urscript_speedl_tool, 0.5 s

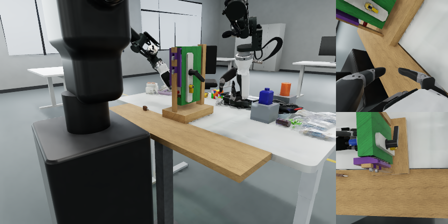R 208 181 803, -60 61 52, 71 70 -1, 20, tips -3 116 203, -4 157 209, -13 120 143, -34 125 145, -52 130 146. L 84 175 1100, 70 -1 -71, 24 94 23, 36, tips 11 107 207, 12 163 212, 20 120 144, 41 126 145, 59 131 145. Camera 348, 0 30 95, 100 1 0

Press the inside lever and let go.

speedl(in_tool([0.000, 0.000, 0.000, 0.00, 0.00, 0.00]), a=5) # right
rq_move(191) # right
set_thumb([0.000, 0.000, 0.000]) # right
set_index([0.000, 0.000, 0.000]) # right
set_middle([0.000, 0.000, 0.000]) # right
set_ring([0.000, 0.000, 0.000]) # right
set_little([0.000, 0.000, 0.000]) # right
speedl(in_tool([-0.031, -0.033, -0.005, 0.00, -0.01, 0.17]), a=5) # left
rq_move(159) # left
set_thumb([0.000, 0.000, 0.000]) # left
set_index([0.000, 0.000, 0.000]) # left
set_middle([0.000, 0.000, 0.000]) # left
set_ring([0.000, 0.000, 0.000]) # left
set_little([0.000, 0.000, 0.000]) # left
